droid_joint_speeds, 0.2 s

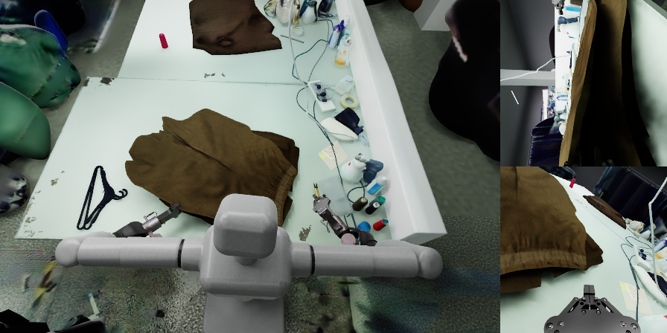R joints -2 95 -65 -112 21 -39 -37, 343 -309 150, 86 46 -21, 50 -71 49, 0. L joints -77 92 145 -97 42 -16 59, 284 309 110, 68 -71 -18, -19 7 -98, 21. Camera -149 -1 1288, 49 1 -87, 5 -100 2

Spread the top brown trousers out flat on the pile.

[0.00, 0.00, 0.00, 0.00, 0.00, 0.00, 0.00, 1.00, 0.24, -0.03, -0.22, 0.02, -0.03, -0.03, 0.03, 0.20]
